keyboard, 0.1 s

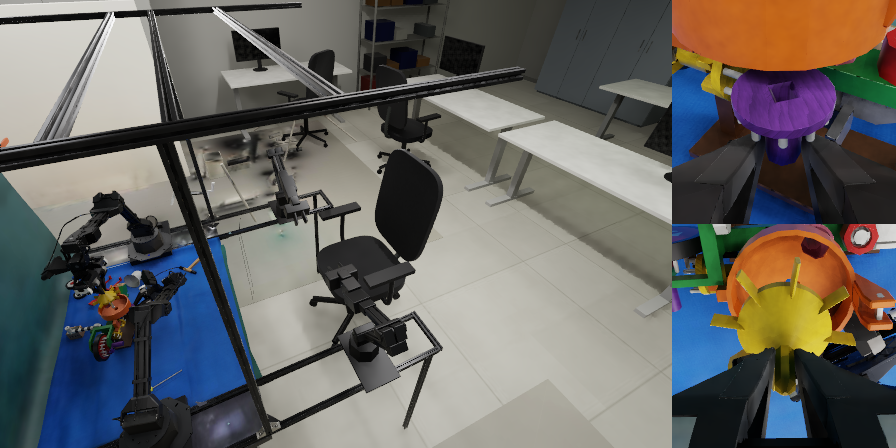R -828 919 753, 0 100 -1, -18 1 98, 9. L -801 1095 785, -74 24 -63, -65 0 76, 18. Camera 1182, 0 63 77, 100 0 0

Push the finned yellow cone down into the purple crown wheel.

R> f3 w1 q1 x9 L> a2 s2 x18
